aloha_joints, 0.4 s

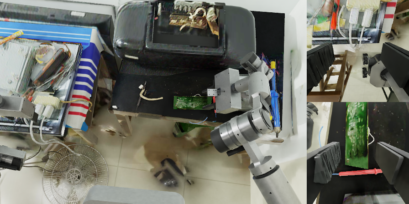R joints -126 -99 52 -67 82 -61 56, 509 -202 53, 0 44 -90, 100 7 4, 54. L joints 8 65 -92 -112 -38 148 -41, 355 441 168, 1 -2 -100, -1 -100 2, 72. Camera 131 -26 1155, 30 3 -95, 9 -100 0
[0.143, 1.128, -1.601, -1.952, -0.655, 2.577, -0.710, 1.00, -2.203, -1.733, 0.909, -1.162, 1.429, -1.063, 0.971, 0.75]

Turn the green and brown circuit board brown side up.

[0.143, 1.128, -1.601, -1.952, -0.655, 2.577, -0.710, 1.00, -2.259, -1.713, 0.922, -1.101, 1.427, -1.043, 0.985, 0.62]
